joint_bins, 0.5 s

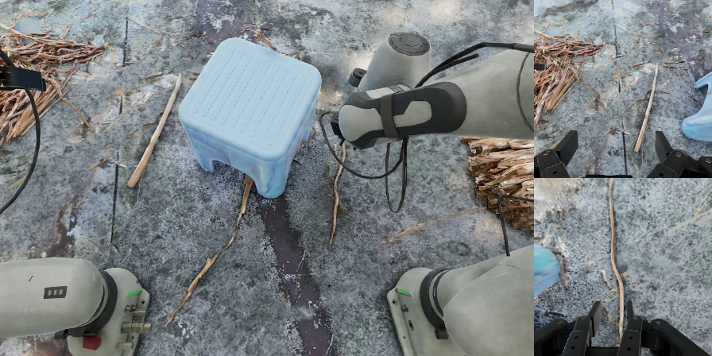R joints 28 1 -6 -151 9 151 33, 387 -216 88, -4 5 -100, -33 -94 -3, 34. L joints 6 -63 4 -161 1 126 7, 350 435 395, 48 0 -88, 0 -100 0, 88. Camera 3 0 877, 34 0 -94, 0 -100 0

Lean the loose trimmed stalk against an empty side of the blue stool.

132 129 131 120 111 140 147 97 128 128 128 128 128 128 128 255
